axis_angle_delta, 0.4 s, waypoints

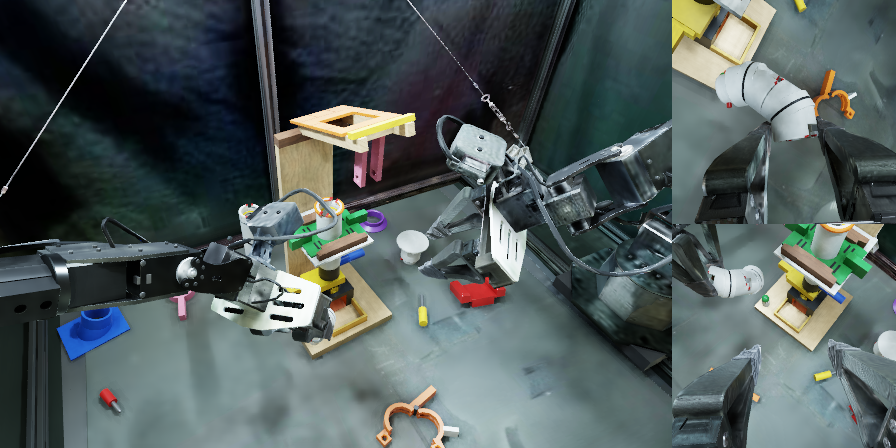R 80 -83 235, 52 52 -68, 74 -68 5, 51. L 93 67 148, 1 -62 -79, -73 -54 41, 35. Camera -225 189 633, 67 -32 -67, -42 -91 1

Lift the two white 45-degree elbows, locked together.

right position: -5.2 2.8 -0.1; rotation: -0.16 -0.61 0.77 28.3; gripper: 5.2
left position: -4.7 -2.5 3.3; rotation: -0.26 0.94 -0.21 10.8; gripper: 0.0
